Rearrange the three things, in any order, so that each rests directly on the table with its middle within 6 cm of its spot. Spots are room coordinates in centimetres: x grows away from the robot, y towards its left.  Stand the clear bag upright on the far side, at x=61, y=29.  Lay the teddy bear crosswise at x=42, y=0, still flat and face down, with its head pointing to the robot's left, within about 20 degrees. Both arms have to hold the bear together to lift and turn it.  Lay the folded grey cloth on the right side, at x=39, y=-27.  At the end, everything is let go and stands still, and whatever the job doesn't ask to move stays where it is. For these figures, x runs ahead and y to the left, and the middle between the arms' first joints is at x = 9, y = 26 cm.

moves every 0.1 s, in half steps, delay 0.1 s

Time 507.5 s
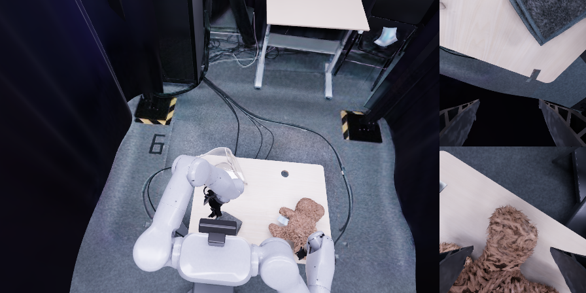C561 R623867296504600501410504456080e592775227 L492845341453586483534500406064e484723345

R499560504e478538524
R501544502500502500460e481530519
R495532504501504502460
R499516503501500502460
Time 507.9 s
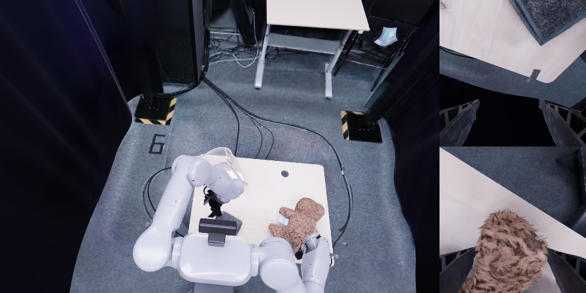C561 R623878296504600501410505457060e590781231 L492845341453586483534500406064e484723345

R498506501501500502460
R498504501500500500460
R497504499500500500460
R497504499
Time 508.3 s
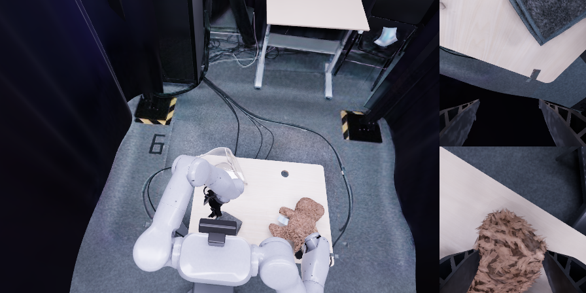C561 R623878297504600501410504457054e589782231 L492845341453586483534500406064e484723345

R497504499
R497504499
R497504499
R481502493500498500490 L523504499501508491500
R465500488500496500490 L547508496503518482500
R438502476499492503490 L579514485501532470500
R418504467497492505490 L600518483501540462500
R410506461497492505490 L616520476495544458500e504510501
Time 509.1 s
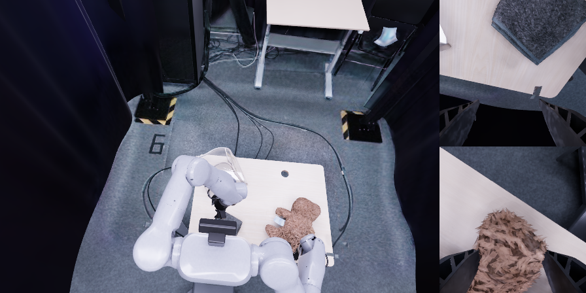C561 R617878295506600502411506454054e586781228 L505848341465594493516499401064e484723345

R408506462499492503490 L620522476492546456500e506518500
R405506459499492503490 L621522478490546457500
R401504458497492505490 L622522480488546456500
R403504459497492505490e445488467 L620522483484546457500
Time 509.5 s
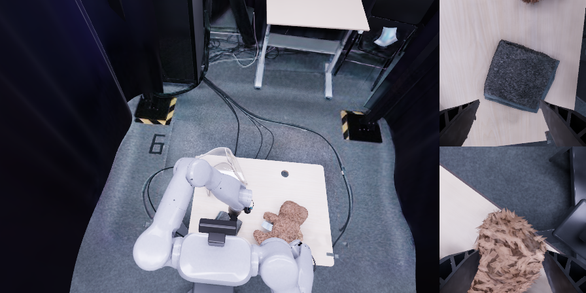C561 R601878289506600503414507449054e578778220 L530852337496600494480493402064e485728345

R408504460497492505490e442488470 L619524483481546460500e504568499
R413504465498494507490 L602522491483538468500e501576497
R423504468497494505490 L592518485482530470500
R444504476497496505490 L563512493488522481500
